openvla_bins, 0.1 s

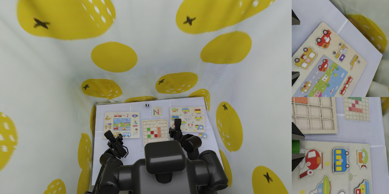R 219 261 1191, -1 -10 99, 100 3 1, 24. L -240 321 1130, -34 -6 94, 78 -58 24, 79. Camera 1249, -2 -41 -91

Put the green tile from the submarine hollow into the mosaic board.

105 130 127 126 126 127 43 128 128 128 128 128 128 192
